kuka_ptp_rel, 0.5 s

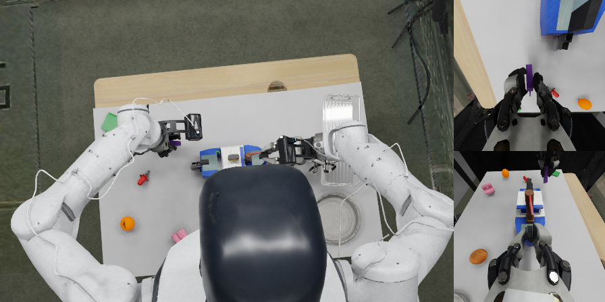R joints -56 -49 25 -63 -90 -46 -40, 322 -94 98, -1 94 -35, 100 1 0, 11. L joints 41 -55 -19 -78 58 -45 -43, 383 156 82, 0 -28 -96, -100 -1 1, 12. Camera 93 29 1625, 16 -1 -99, -9 -100 0

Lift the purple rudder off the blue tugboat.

R: GRIP(0.0)
L: PTP_REL {A1 -7.00, A2 -12.73, A3 8.15, A4 11.59, A5 -4.28, A6 4.49, A7 -20.29}
L: GRIP(0.0)
